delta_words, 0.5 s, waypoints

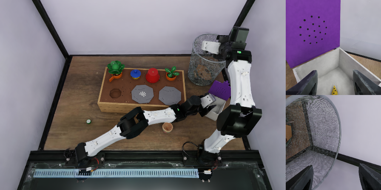R 376 586 661, 4 51 86, 2 -86 51, 55. L 385 827 460, 90 22 37, 38 0 -92, 43. Camera 938, 0 85 53, 100 0 0

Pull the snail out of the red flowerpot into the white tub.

R right 1 up 5 tipaway 1 open 1 L left 64 up 48 away 22 tipnear 4 ccw 7 tipleft 5 open 43
